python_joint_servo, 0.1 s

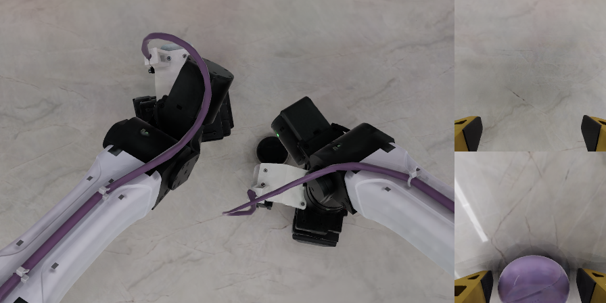R joints 27 113 72 -49 0 -47, 309 -147 15, -1 0 -100, 96 -28 -1, 65. L joints -37 125 93 -24 -19 -34, 469 28 68, 60 -5 -79, 3 -100 9, 75. Camera 180 -3 780, 28 -3 -96, -10 -100 0
right.servo_j([0.474, 1.974, 1.260, -0.861, 0.003, -0.814])
right.gripper.move(0.065)
left.servo_j([-0.639, 2.184, 1.629, -0.424, -0.324, -0.593])
left.gripper.move(0.075)

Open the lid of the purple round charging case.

right.servo_j([0.472, 1.956, 1.270, -0.886, 0.003, -0.814])
